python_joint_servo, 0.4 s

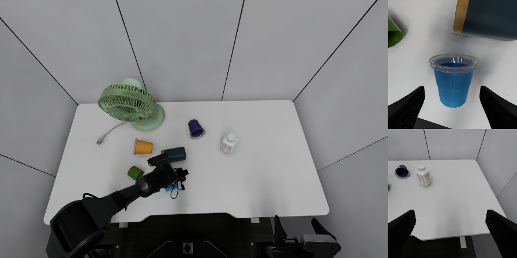R joints -1 3 -31 -5 64 2, 106 -324 264, 86 -8 -50, -7 -100 3, 100. L joints -48 109 -68 14 52 -76, 273 72 70, 14 7 -99, 36 -93 -1, 80. Camera 79 -19 885, 47 -2 -88, -1 -100 2
right.servo_j([-0.020, 0.058, -0.546, -0.085, 1.114, 0.029])
right.gripper.move(0.100)
left.servo_j([-0.835, 1.894, -1.191, 0.238, 0.908, -1.333])
left.gripper.move(0.080)

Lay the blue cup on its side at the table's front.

left.servo_j([-0.826, 1.969, -1.133, 0.269, 0.771, -1.365])
left.gripper.move(0.073)
